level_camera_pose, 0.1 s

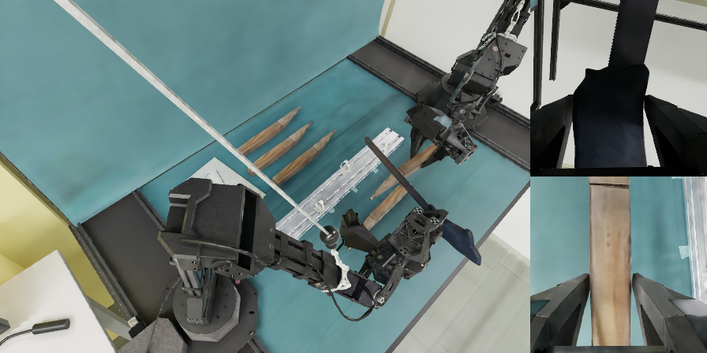R 359 638 481, -24 96 -17, -57 0 82, 27. L 324 584 293, 75 7 65, -8 -98 20, 45. Camera 792, 0 83 56, 100 0 0
R590660370476596483443500582027 L581646323575507565492402520045

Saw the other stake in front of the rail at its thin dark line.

R589663361475595481440500580000 L573648330575509566494402520000
